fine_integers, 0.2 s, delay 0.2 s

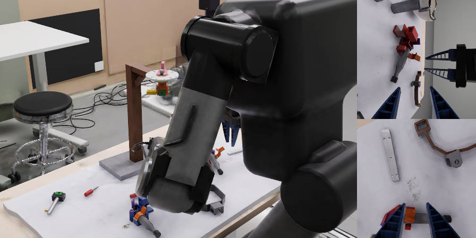R 335 -252 73, 0 -1 -100, -93 36 0, 30. L 308 -70 104, 35 -86 -36, 4 -37 93, 39. Camera -554 884 768, 65 -65 -40, -71 -70 0
33479,-25214,7333,17767,-25836,73,2963,30756,-6989,10414,19334,2753,3290,3903

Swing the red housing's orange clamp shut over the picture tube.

33529,-25820,6749,16110,-26868,90,2871,30738,-6997,10425,19338,2742,3289,3833
